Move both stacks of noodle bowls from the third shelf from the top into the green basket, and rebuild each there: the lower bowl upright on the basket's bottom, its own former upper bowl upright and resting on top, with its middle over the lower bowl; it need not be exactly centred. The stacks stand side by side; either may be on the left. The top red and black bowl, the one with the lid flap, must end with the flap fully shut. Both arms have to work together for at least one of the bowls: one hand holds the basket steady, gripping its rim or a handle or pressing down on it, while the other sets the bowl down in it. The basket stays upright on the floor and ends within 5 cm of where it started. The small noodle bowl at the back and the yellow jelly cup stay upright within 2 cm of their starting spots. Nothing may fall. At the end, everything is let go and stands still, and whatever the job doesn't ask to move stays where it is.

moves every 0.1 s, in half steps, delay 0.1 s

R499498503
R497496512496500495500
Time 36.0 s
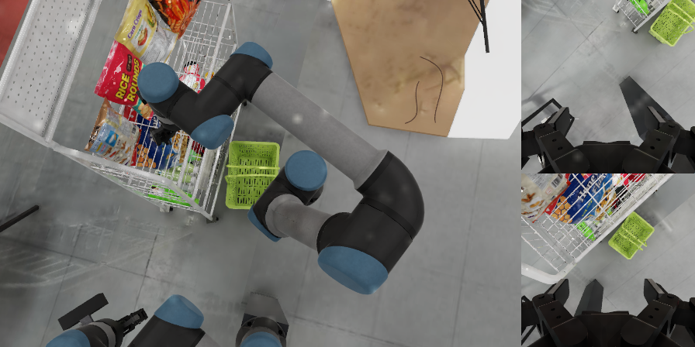C578 R447755331499600499582502557085 L417756212500600500584500554085

R493490529490500491500
R489486546483500486500
R486482563477500482500
R486480578472500480500
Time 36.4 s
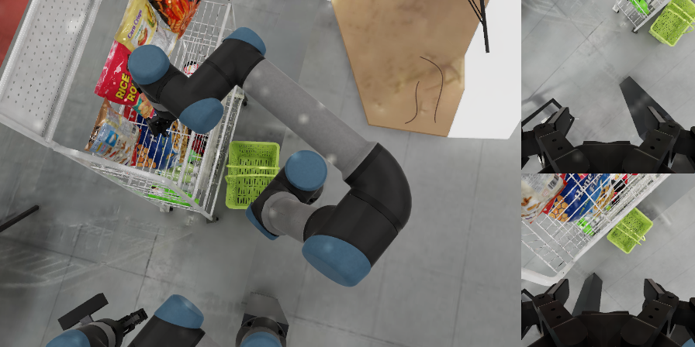C578 R446752338506599490582500557085 L417756212500600500584500554085

R487478595464500478500
R491480611459500481500
R493482625453502481500
R502486639448504486500
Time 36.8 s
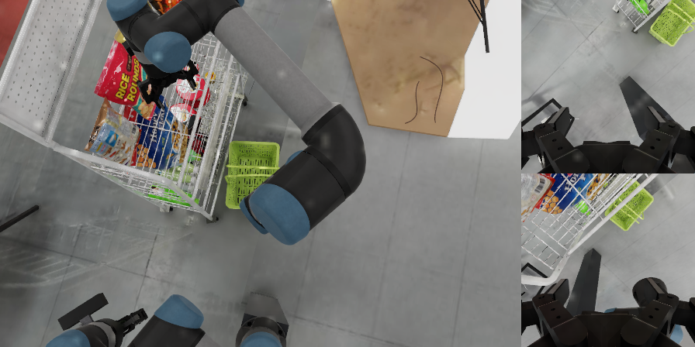C578 R444748358519592466582504557085 L417756212500600500584500554085

R511492650441506489500
R524500660437508495500
R535506666435512500500
R549514668434516505500
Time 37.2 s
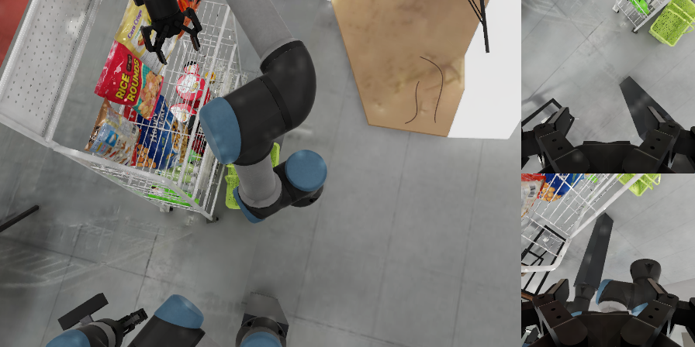C578 R447747386520572433585521548085 L417756212500600500584500554085

R564522668433520512500
R581532666434522518500
R595538657436526523500
R605544646439528526500
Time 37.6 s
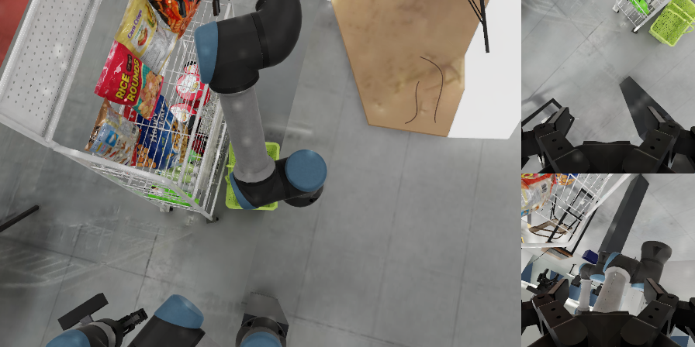C578 R463752420501535406586547518085 L417756212500600500584500554085

R613550634443532529500
R617554619446532530500
R619556603450534530500
R616554587456534530500
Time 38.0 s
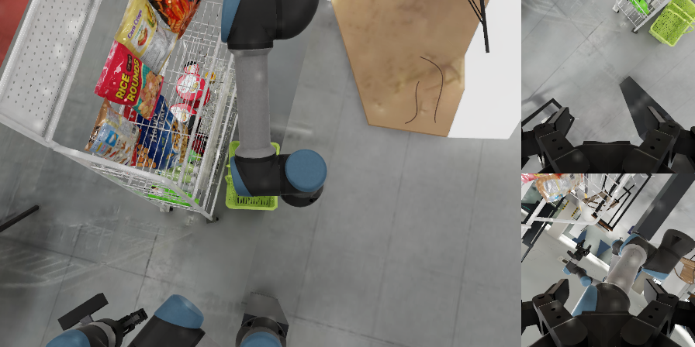C578 R485761441477501403576563483085 L417756212500600500584500554085

R610552572463534529500
R601550556468530527500
R589544544473526523500
R573538532478522519500
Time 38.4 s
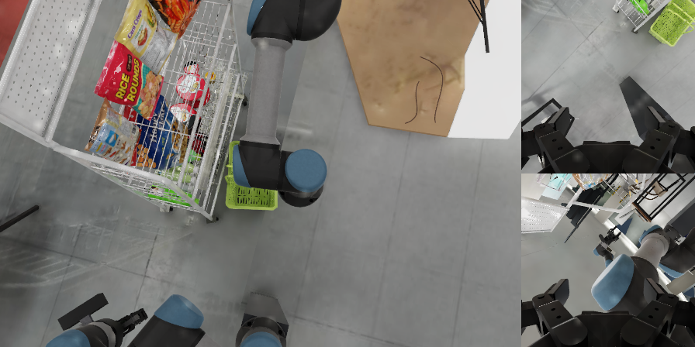C578 R503769452462478410559568458085 L417756212500600500584500554085

R553528523484518513500
R532518512491512508500
R513510505495504504500
R503504501
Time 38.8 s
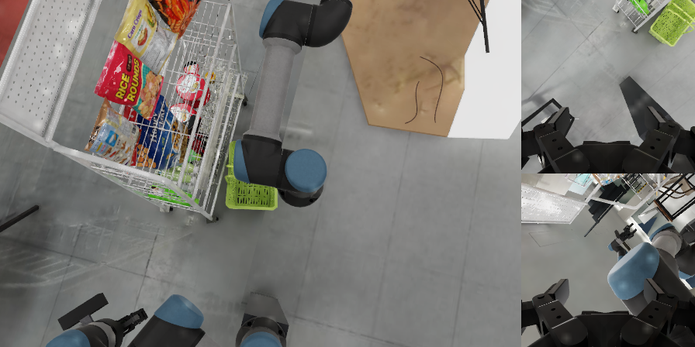C578 R508771454457471414553569451085 L417756212500600500584500554085

hold
hold
hold
hold
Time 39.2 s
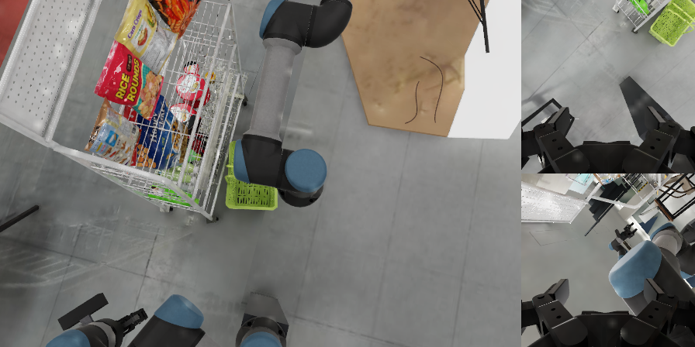C578 R508772454458471414553569450085 L417756212500600500584500554085

hold
R499516503504500498500
R499550507520500496500
R499596518540500491500
R498634531558498488500
R498656545568498486500
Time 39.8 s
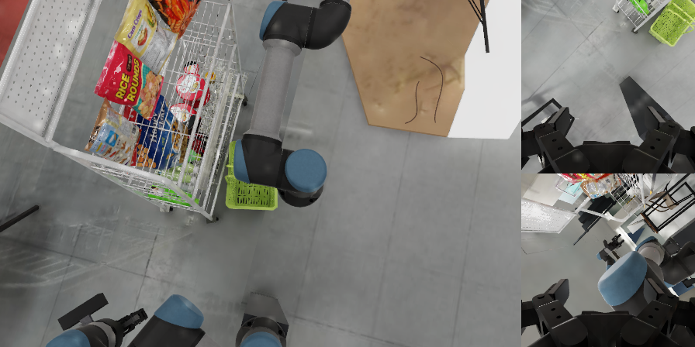C578 R508786456457491410556575466085 L417756212500600500584500554085

R498656555571498487500
R500638561566498487500
R501606556554498489500
R499566538536498493500
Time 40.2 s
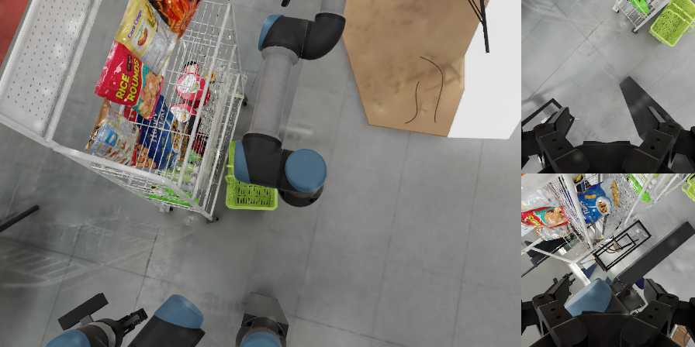C578 R509812467459532415563578499085 L417756212500600500584500554085

R498530516516500497500
R497508503
hold
hold
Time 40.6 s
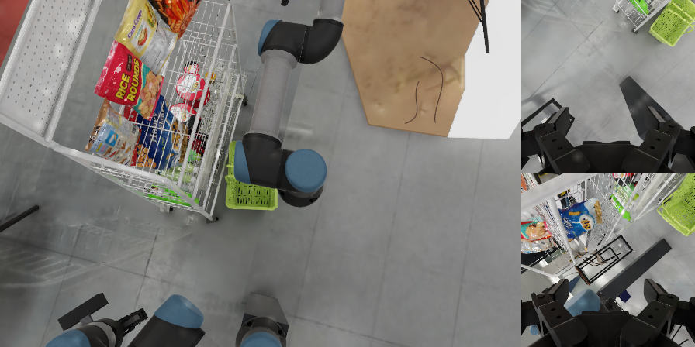C578 R508816469460539417564577505085 L417756212500600500584500554085

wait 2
R496502502505498502500
R493506503510498502500
R491508504518496505500
R488510503522494506500
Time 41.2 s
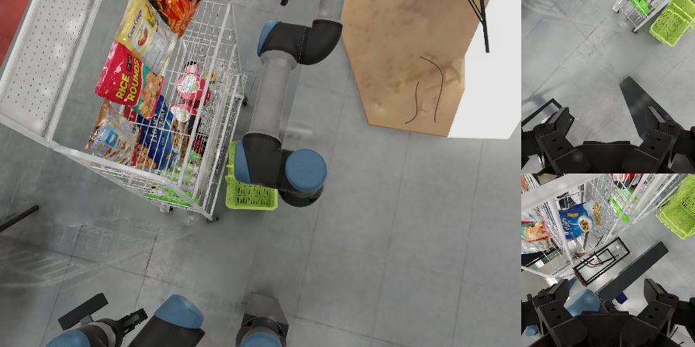C578 R507817470460544420562577511085 L417756212500600500584500554085

R486512502527492508500
R481514497530492509500
R480514494533492510500
R477514488537490510500
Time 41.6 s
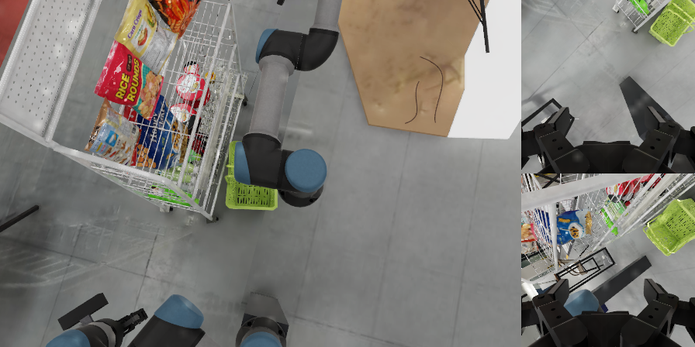C578 R505819469461555426558577527085 L417756212500600500584500554085

R475514483539488509500
R472516475540486511500
R470516467540484511500
R470514461542482510500
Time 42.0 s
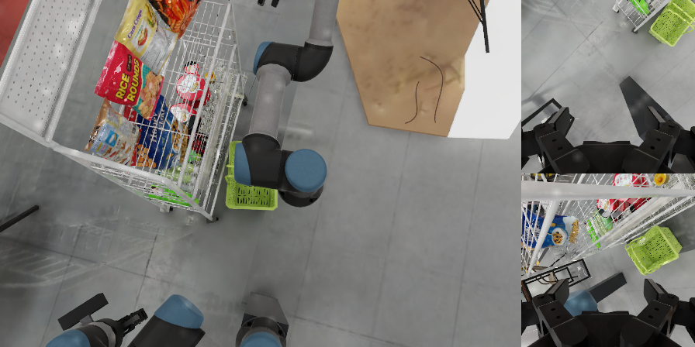C578 R500821465462570439550571550085 L417756212500600500584500554085

R469512454543482508500
R469512448541482508500
R469514444538482507500
R472512440538482507500
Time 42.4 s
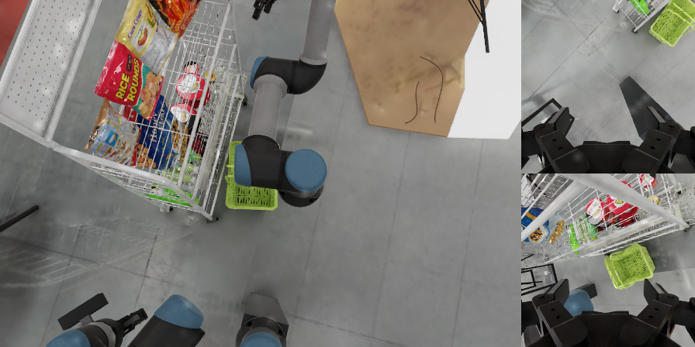C578 R495824456465582455539556573085 L417756212500600500584500554085

R474512439535484506500
R476510441533484505500
R477510447528486503500
R481506452525488502500
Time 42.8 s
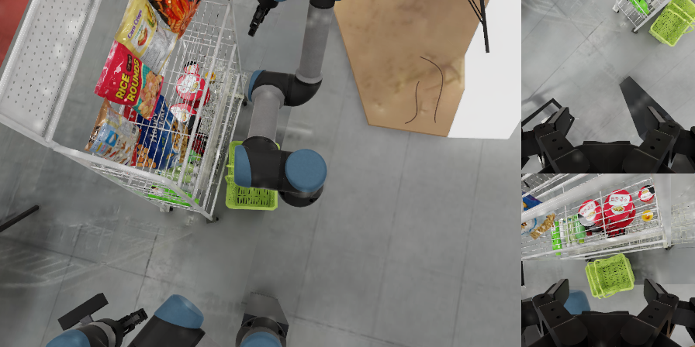C578 R490826446466589471530540587085 L417756212500600500584500554085

R484506459520490502500
R488504468514492503500
R491504480507494501500
R496500491
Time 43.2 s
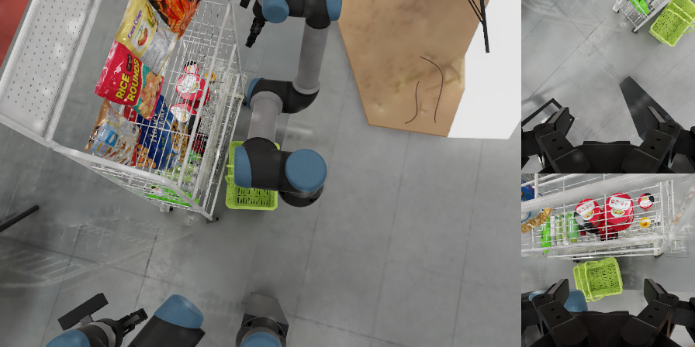C578 R488826439466591478525531592085 L417756212500600500584500554085

hold
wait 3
R501506502
R504524500502500504500
R509552500500500509500
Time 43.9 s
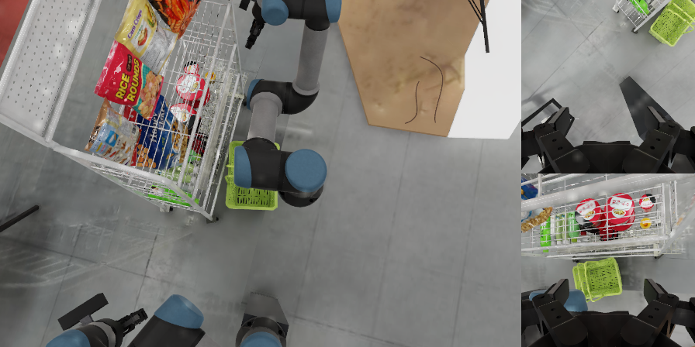C578 R488828439466591478524531592085 L417756212500600500584500554085

R513580499499502513500
R516604497499502518500
R519624489501504522500
R522640480502504525500
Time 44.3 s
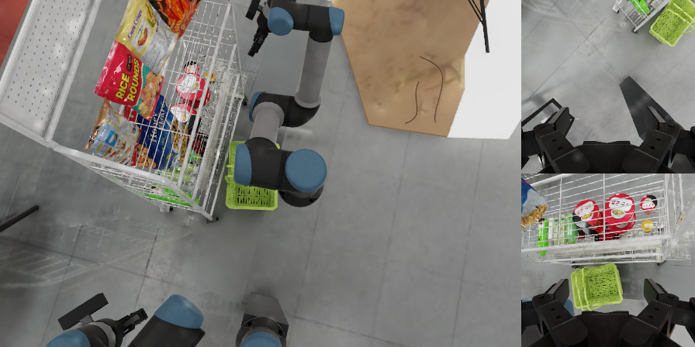C578 R490845438456587478521534592085 L417756212500600500584500554085

R521650467503506527500
R517654453505506531500
R511652441507508532500
R504646429510510533500
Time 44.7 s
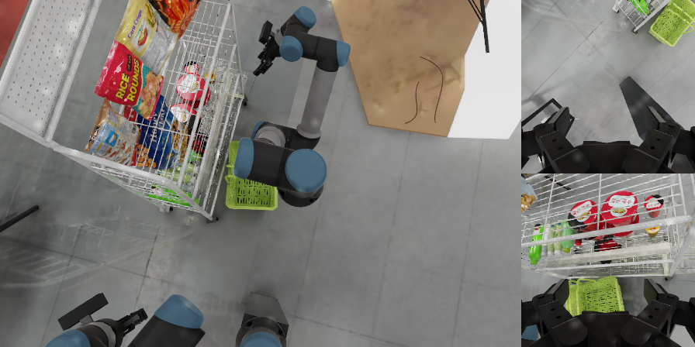C578 R493876429438576483518535592085 L417756212500600500584500554085

R497636418512512532500
R487622410513514534500
R478606405516516532500
R469586404517516530500
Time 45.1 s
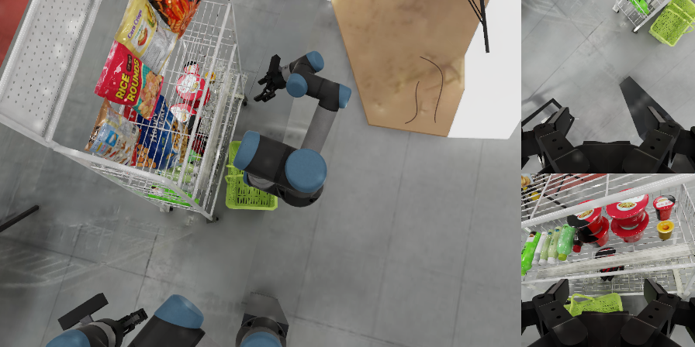C578 R490898412422563496519531593085 L417756212500600500584500554085

R464566407518518527500
R457546412520518526500
R454528420521520524500
R454512429520520520500
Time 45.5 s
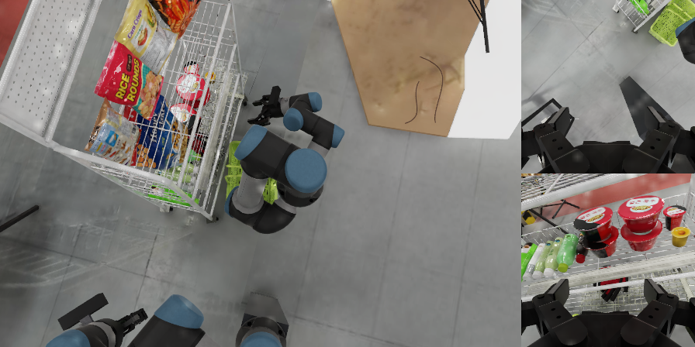C578 R483906397414550510524523594085 L417756212500600500584500554085

R454500439519520518500
R459492450517518514500
R464486463516516513500
R473484473512514508500
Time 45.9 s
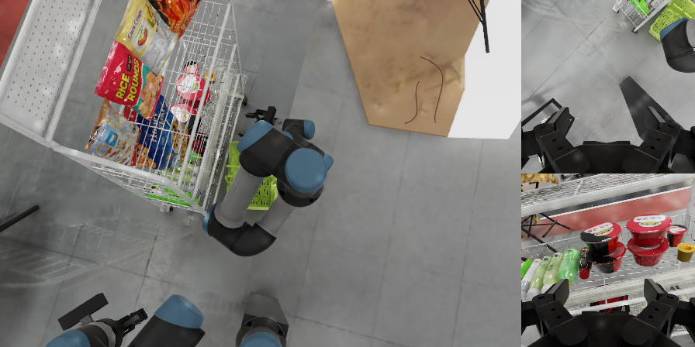C578 R474906386412539526534516593085 L417756212500600500584500554085

R480486480509512507500
R489490490506508504500
R497494497
R501496502
